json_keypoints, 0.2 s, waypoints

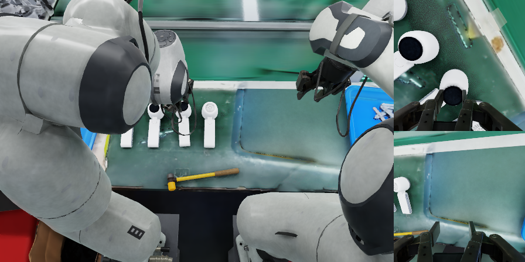R 378 -313 231, 0 17 -98, 1 -98 -17, 53. L 445 73 77, 11 -8 -99, 81 -57 14, 36. Camera -99 -5 907, 47 3 -88, 2 -100 -2
{"right": {"points": [378.3, -333.8, 349.5, 378.2, -276.7, 237.8, 378.7, -348.9, 224.9]}, "left": {"points": [431.4, 83.1, 195.7, 467.0, 57.5, 80.6, 422.1, 89.3, 73.1]}}

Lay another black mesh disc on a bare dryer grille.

{"right": {"points": [378.3, -333.9, 349.5, 378.2, -276.7, 237.8, 378.8, -349.2, 224.9]}, "left": {"points": [429.6, 83.8, 197.7, 470.6, 53.4, 83.6, 414.2, 93.4, 74.0]}}
